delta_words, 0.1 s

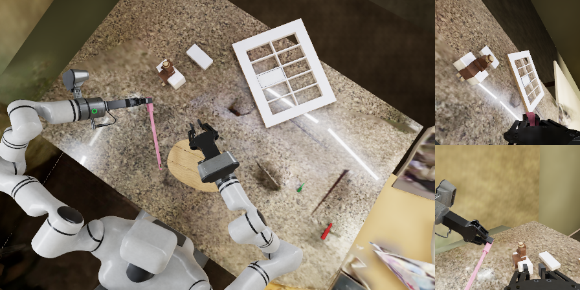R -58 876 156, -44 38 82, 89 7 44, 21. L -212 911 240, 75 61 27, 65 -75 -10, 14. Camera 1163, 1 99 11, 100 -1 0

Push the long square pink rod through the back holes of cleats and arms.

R left 9 near 6 tipnear 2 tipleft 3 open 1 L right 27 up 14 near 4 tipaway 2 ccw 1 tipright 6 close 14
